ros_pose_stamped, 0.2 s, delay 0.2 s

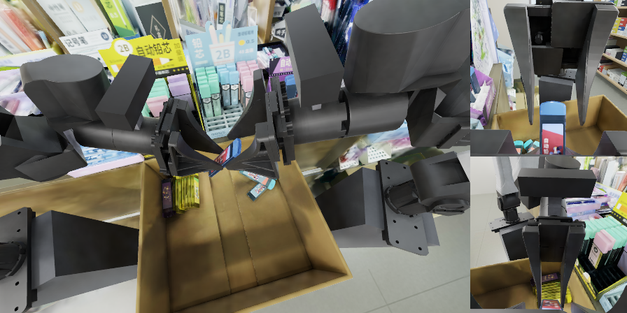R 98 -46 281, 16 93 -33, 99 -17 0, 55. L 108 -16 241, -18 -96 -19, -98 18 2, 27. Camera -42 -28 519, 48 -7 -88, -14 -99 0
right_pose: {position: {x: 0.0978, y: -0.0461, z: 0.2809}, orientation: {x: -0.622, y: -0.526, z: -0.443, w: 0.375}}
right_gripper: {position: 0.0547}
left_pose: {position: {x: 0.1080, y: -0.0161, z: 0.2415}, orientation: {x: 0.500, y: -0.589, z: 0.399, w: 0.494}}
left_gripper: {position: 0.0271}

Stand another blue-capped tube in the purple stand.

right_pose: {position: {x: 0.0995, y: -0.0486, z: 0.2759}, orientation: {x: -0.632, y: -0.519, z: -0.438, w: 0.373}}
right_gripper: {position: 0.0560}
left_pose: {position: {x: 0.1098, y: -0.0182, z: 0.2455}, orientation: {x: 0.496, y: -0.590, z: 0.405, w: 0.492}}
left_gripper: {position: 0.0172}
